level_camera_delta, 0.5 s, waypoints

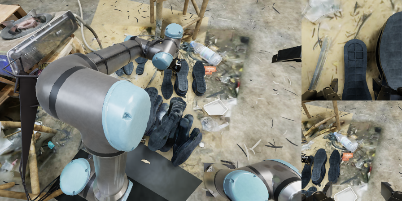R 403 324 270, 4 85 53, 100 0 -7, 88. L 84 700 493, 0 100 0, 99 0 -11, 67. Camera 762, -3 91 40, 100 3 0

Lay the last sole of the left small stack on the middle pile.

L504551501500500493501
